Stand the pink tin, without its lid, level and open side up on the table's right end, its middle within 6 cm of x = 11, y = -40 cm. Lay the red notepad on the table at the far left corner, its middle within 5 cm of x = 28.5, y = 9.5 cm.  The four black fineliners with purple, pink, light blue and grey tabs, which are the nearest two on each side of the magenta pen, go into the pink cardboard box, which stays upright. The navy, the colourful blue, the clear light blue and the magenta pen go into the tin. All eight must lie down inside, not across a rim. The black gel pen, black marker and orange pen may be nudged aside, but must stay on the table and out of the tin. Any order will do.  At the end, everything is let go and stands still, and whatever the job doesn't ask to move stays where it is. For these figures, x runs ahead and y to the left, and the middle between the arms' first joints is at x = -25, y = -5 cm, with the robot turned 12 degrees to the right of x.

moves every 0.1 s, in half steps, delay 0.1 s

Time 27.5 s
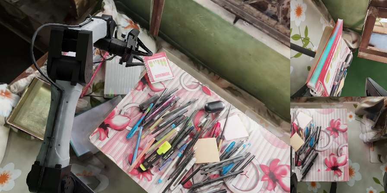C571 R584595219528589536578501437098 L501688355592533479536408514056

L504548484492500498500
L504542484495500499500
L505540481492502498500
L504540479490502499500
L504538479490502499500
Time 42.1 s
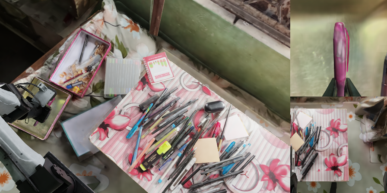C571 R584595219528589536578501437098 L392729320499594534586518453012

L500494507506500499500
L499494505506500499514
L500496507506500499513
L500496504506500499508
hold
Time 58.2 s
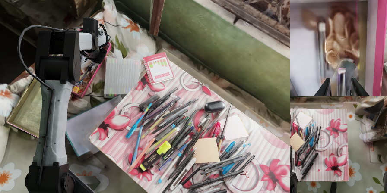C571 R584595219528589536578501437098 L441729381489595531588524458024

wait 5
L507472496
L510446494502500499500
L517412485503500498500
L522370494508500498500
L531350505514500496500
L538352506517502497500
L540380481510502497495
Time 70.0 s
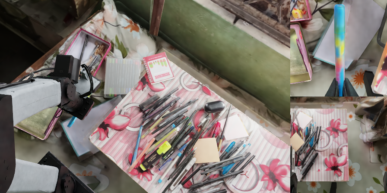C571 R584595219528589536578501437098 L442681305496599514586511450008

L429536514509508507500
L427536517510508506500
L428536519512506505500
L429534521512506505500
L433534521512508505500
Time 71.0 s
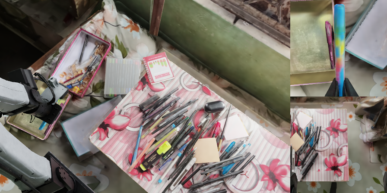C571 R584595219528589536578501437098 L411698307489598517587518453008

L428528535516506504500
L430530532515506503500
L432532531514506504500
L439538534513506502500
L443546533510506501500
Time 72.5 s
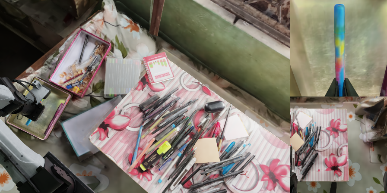C571 R584595219528589536578501437098 L386724317488597522586521454008

L511520510
L509520511
L512520509500502493500
L512516509501502495500
L514508508
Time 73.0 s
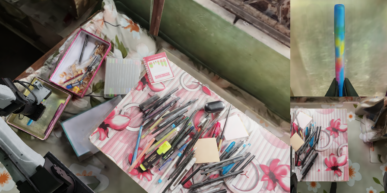C571 R584595219528589536578501437098 L385727318489597521586520454008

L516504504
L515504503
L515504503
L515504503501502495517
L514504501500502496517
L511502498500500496510
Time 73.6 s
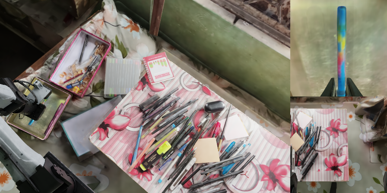C571 R584595219528589536578501437098 L385728319489597522586520454019

L508502498
L506502499
L505502497
L503502498
hold
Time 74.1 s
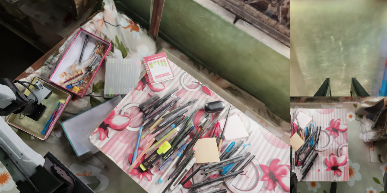C571 R584595219528589536578501437098 L386728318491597522587519454024

hold
hold
hold
hold
L501472495502500503500
L505442488505500504500
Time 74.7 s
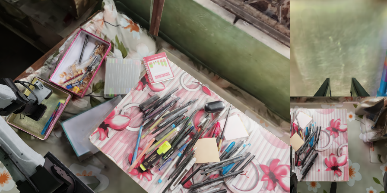C571 R584595219528589536578501437098 L387728318491597521587518454024

L510406485509500507500
L498372501514502512500
L502370515518502515500
L515388514514504512500
L545416509507506505495
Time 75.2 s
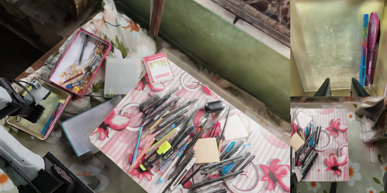C571 R584595219528589536578501437098 L391712314489596525586521454024

L559434505501506502495
L567442507500504500495
L566446510501504502500
L565450508499502503500
L565452508499500503500
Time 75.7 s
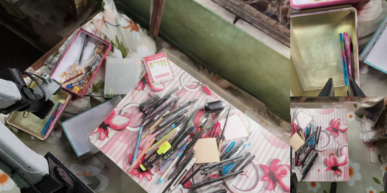C571 R584595219528589536578501437098 L406702315493596526583520448018

L564452506499500503500
L564452506499500503500
L564452506498500501500
L566454505498500501500
L567454503498498501500
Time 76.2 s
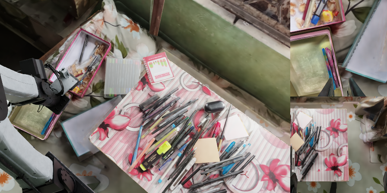C571 R584595219528589536578501437098 L422695317496597524580518442018

L567454503498498501500
L565454504498498501500
L564452506499498503500
L565450513501498502500
L565446520504500502500
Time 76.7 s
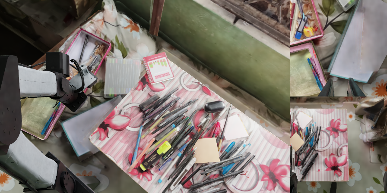C571 R584595219528589536578501437098 L439689317499598520577514437018

L566446522503498501500
L565448520503498501500
L567450519503498501500
L568452518504500500500
L571454519504500500500
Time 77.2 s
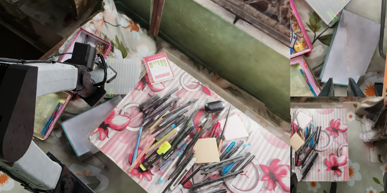C571 R584595219528589536578501437098 L455683318502598518574511433018

L572456520504500500500
L575460521504500500500
L575468521502500499500
L575478517500502500500
L573486513498502501500
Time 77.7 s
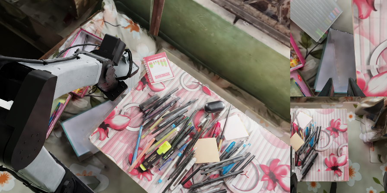C571 R584595219528589536578501437098 L473678321505598518570509429018

L574488512500502500500
L576490516500502500500
L577492517501502497500
L580494518501502497500
L582494517501504497500
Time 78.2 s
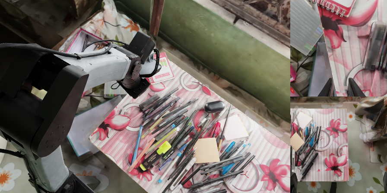C571 R584595219528589536578501437098 L490678322507599515566506425018

L584494516500504496500
L585494518500504496500
L584494516498504497500
L584496516498506497500
L579498512498506497500
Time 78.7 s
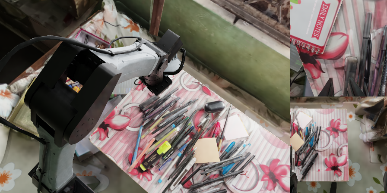C571 R584595219528589536578501437098 L508679325510599512562503422018

L552496509
L542502508
L536506509502500499500
L538508513
L534508510502502499500
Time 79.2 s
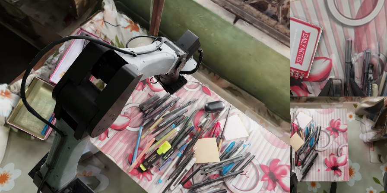C571 R584595219528589536578501437098 L519682325511599510560501420018

L526500513
L520498514
L514500512
L514504512
L516506511
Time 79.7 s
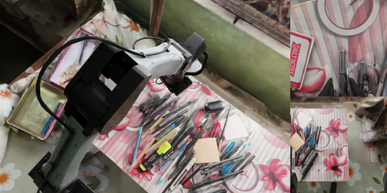C571 R584595219528589536578501437098 L522685325511599509560500420018

L517506513
L518502515507500496500
L516496516507500496500
L515492517507500496500
L513490518507500496500
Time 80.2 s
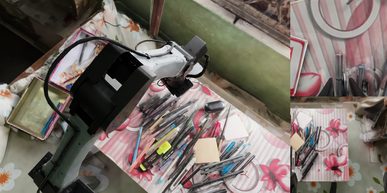C571 R584595219528589536578501437098 L524687325511599508559500420018

L513490518507500496500
L512490516507500496500
L510490517507500496500
L509490516505500497500
L506494510
L502496508
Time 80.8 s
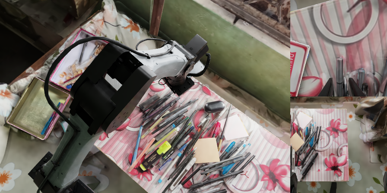C571 R584595219528589536578501437098 L525686326513599510559500420018

L497500502
L496502500
L496502500
L496502500
L496502500
L497502499
hold
L496514498
L495526499498502504500
L495526499
L496528498496502505500
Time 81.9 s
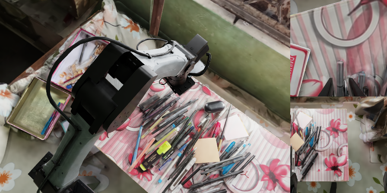C571 R584595219528589536578501437098 L525688326512599509559500420018

L500522500
L505516504
L504508502
L505508504500502500500
L505510504
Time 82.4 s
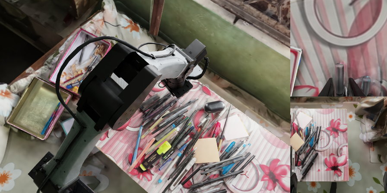C571 R584595219528589536578501437098 L524693325510599507559500420018

L503514505
L501514502498502501500
L502514503
L504506502
hold
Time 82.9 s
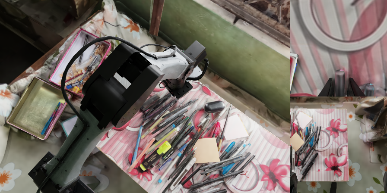C571 R584595219528589536578501437098 L525696326509599506559500419018

hold
hold
L501500502500502500495
L501500502500502500495
L501500502500500500495
L500500500500500500495
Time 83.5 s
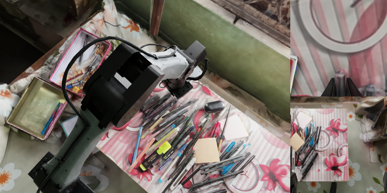C571 R584595219528589536578501437098 L525696326509599507559500419013

L500500500501500502495
L500500500500500500495
L500500500500500500495
L499500498500500500495
L499500498500500500508
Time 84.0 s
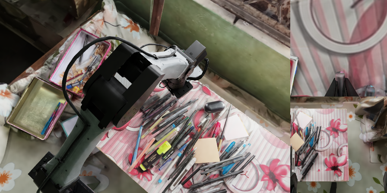C571 R584595219528589536578501437098 L525696326509599507559500419008

hold
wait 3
L499472498503500498500
L500446500506500494500
L495416503510498489500
L494386510515498486500
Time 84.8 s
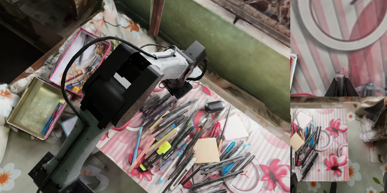C571 R584595219528589536578501437098 L524695325509599506559500419008

L481386527518496487500
L464402545516492491500
L435440552511488498500
L417468553506486506500
L413478546504486507500
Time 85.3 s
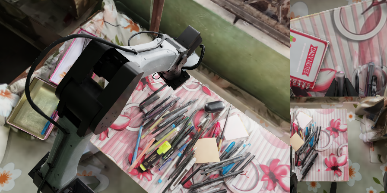C571 R584595219528589536578501437098 L519681331514598514562502422008

L420474545506488506500
L423472547507490505500
L424468549507490505500
L424468552509488504500
L424472552509488504500
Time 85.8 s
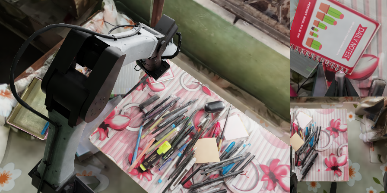C571 R584595219528589536578501437098 L503682340507599515569506428008

L426476552509488504500
L426482552510490506500
L429490553512490505500
L428498556512490505500
L431510557511490503500
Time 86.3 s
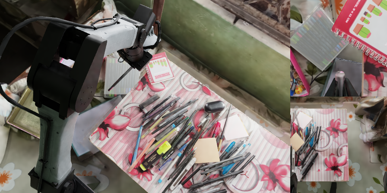C571 R584595219528589536578501437098 L488682348502598518574510434008

L430520555511490503500
L431532552509490504500
L432534554511490503500
L435534555511490503500
L435534559513490502500
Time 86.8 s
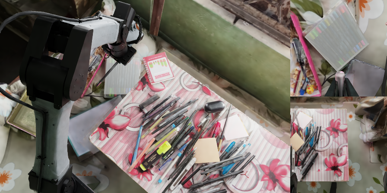C571 R584595219528589536578501437098 L474688356499598521579514440008

L436532561515490503500
L435530563515490503500
L435528563515490503500
L433530565515490503500
L432530563515490503500
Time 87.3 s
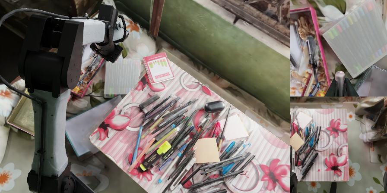C571 R584595219528589536578501437098 L461697365495597525583518447008

L433530560515490503500
L433532560514490504500
L433532560514490504500
L437538558513490502500
L440546552511492503500
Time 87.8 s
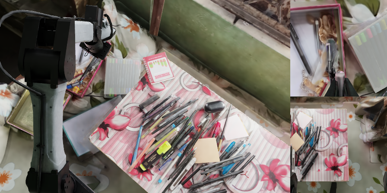C571 R584595219528589536578501437098 L449705373492595529586522454008

L449556544508494502500
L459560538505496501500
L473542530
L481536523
L485528522
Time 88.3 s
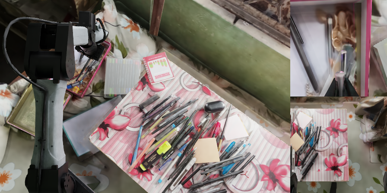C571 R584595219528589536578501437098 L441718378490595530587523457008

L485528525505498501500
L484528521
L486522515
L486516513
L486514515
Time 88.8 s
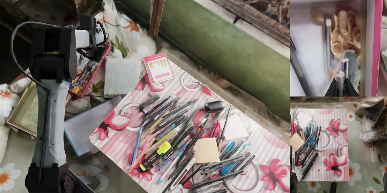C571 R584595219528589536578501437098 L440724380490595530587523457008

L484512516503498501500
L485514514
L485516511
L487514505
L489510504
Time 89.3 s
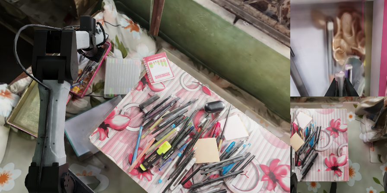C571 R584595219528589536578501437098 L439727382490595531587523457009

L489504504
L490500506
L490500506
L489500504
L490500503
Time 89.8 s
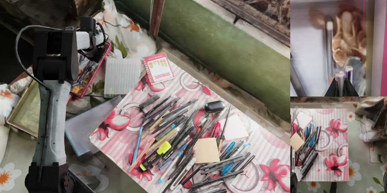C571 R584595219528589536578501437098 L439728382490595530587523457009

L494502501500500500516
L498502501500500500516
L502500499500500500510
L502500499
hold
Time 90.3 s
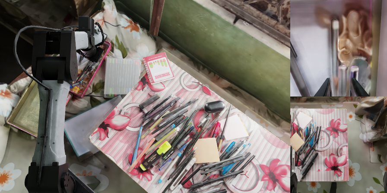C571 R584595219528589536578501437098 L437728382489595531587524458024

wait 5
L507472496
L511444491502500499500
L520410486504502500500
L526366501511502498500
L535346521518502499500
L548350523520504498500
L559380502512506497495
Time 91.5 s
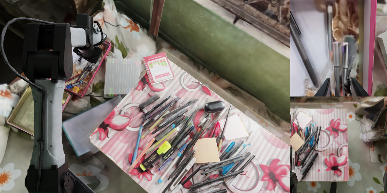C571 R584595219528589536578501437098 L439716376490595529587523456024

L562408480505506497495
L565426469501506497495
L568428465500508496500
L572424469501508497500
L573420471502508496500
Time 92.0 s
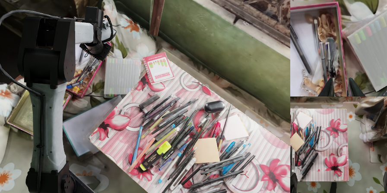C571 R584595219528589536578501437098 L451704371492595529584522450018

L575420470501508495500
L573424466501508495500
L571426463501508495500
L572428460499508494500
L573430459499508494500
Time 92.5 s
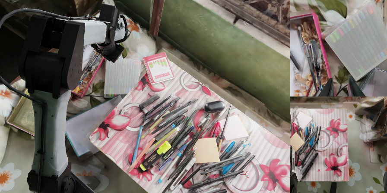C571 R584595219528589536578501437098 L465694364495596528580520443018

L573430459499508494500
L573432455499508494500
L572434453498510492500
L574438452498510492500
L576442451496510493500
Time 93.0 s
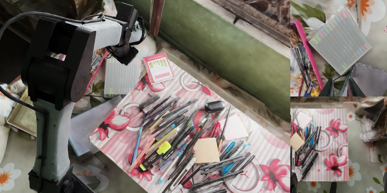C571 R584595219528589536578501437098 L478686356498597526575518437018

L579448449496510493500
L581452448495510491500
L582452450497510490500
L581452452497508490500
L582452454498508489500
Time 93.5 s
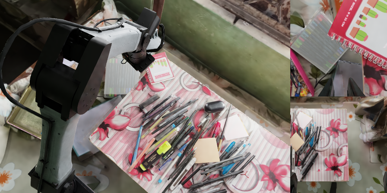C571 R584595219528589536578501437098 L493683347501598521569514429018

L586454457498510489500
L588456460498510489500
L589458462500510488500
L587464458498510489500
L584476453497510490500
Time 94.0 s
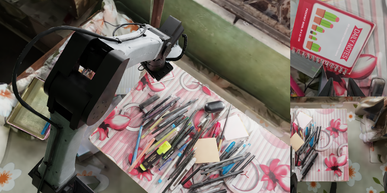C571 R584595219528589536578501437098 L508681338505598518562511423018

L583480451494510490500
L583488451492510491500
L582496450491510493500
L580504446490510494500
L578508443488510495500
